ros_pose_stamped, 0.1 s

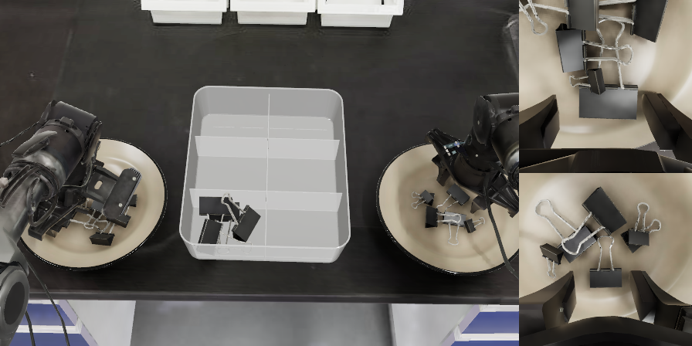R 490 -289 43, 14 -7 -99, 76 65 6, 50. L 444 313 50, 5 29 -95, -95 30 4, 69. Camera 3 18 853, 53 1 -84, 2 -100 1
right_pose: {position: {x: 0.4901, y: -0.2891, z: 0.0431}, orientation: {x: 0.418, y: 0.905, z: -0.003, w: 0.077}}
right_gripper: {position: 0.0502}
left_pose: {position: {x: 0.4439, y: 0.3132, z: 0.0505}, orientation: {x: -0.582, y: 0.799, z: 0.105, w: 0.108}}
left_gripper: {position: 0.0690}

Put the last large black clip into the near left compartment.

right_pose: {position: {x: 0.4901, y: -0.2890, z: 0.0424}, orientation: {x: 0.418, y: 0.905, z: -0.004, w: 0.074}}
right_gripper: {position: 0.0454}
left_pose: {position: {x: 0.4439, y: 0.3132, z: 0.0502}, orientation: {x: -0.582, y: 0.799, z: 0.105, w: 0.108}}
left_gripper: {position: 0.0636}
